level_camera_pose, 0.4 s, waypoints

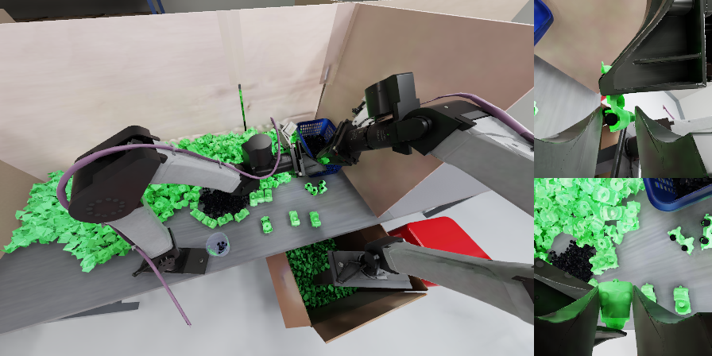R 172 332 334, -35 72 60, 82 54 -18, 30. L 153 346 306, 97 -3 26, 15 -75 -64, 32. Camera 569, -1 79 61, 100 2 0
R543583334465572560582554482030 L538586326597497526515425436032

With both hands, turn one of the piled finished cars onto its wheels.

R549587335477588542584540463000 L544592325598495518502407463028
